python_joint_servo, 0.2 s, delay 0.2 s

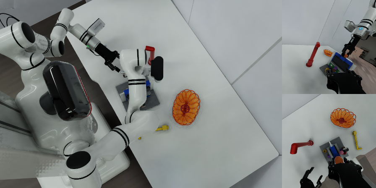R joints 78 122 -104 -65 -135 -107 277, 301 16 165, 0 0 -100, -52 -86 0, 43. L joints -16 -122 17 46 129 110 -77, 288 155 126, 39 -87 -29, -77 -48 42, 55. Camera 144 -314 1347, 13 24 -96, 87 -49 -1
right.servo_j([1.367, 2.132, -1.813, -1.128, -2.359, -1.862, 4.830])
right.gripper.move(0.043)
left.servo_j([-0.286, -2.132, 0.305, 0.796, 2.257, 1.916, -1.345])
left.gripper.move(0.055)

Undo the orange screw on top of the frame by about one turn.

right.servo_j([1.382, 2.107, -1.865, -1.123, -2.303, -1.836, 4.858])
right.gripper.move(0.038)
